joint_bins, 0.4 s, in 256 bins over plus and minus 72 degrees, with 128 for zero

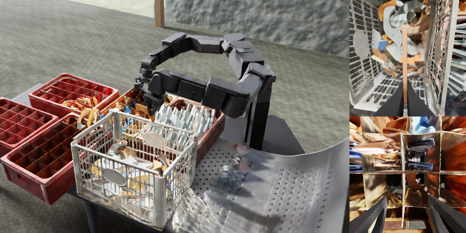R joints -79 35 85 -81 -82 10 67, 534 -125 171, 17 30 -94, 83 -56 -3, 60. L joints 110 -58 -96 76 88 -16 -89, 515 407 379, 28 8 -96, -53 -82 -22, 3. Camera 540 1632 1198, -8 -82 -56, -99 10 0

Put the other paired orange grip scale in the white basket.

128 128 128 128 128 128 128 154 132 132 97 121 122 136 137 0
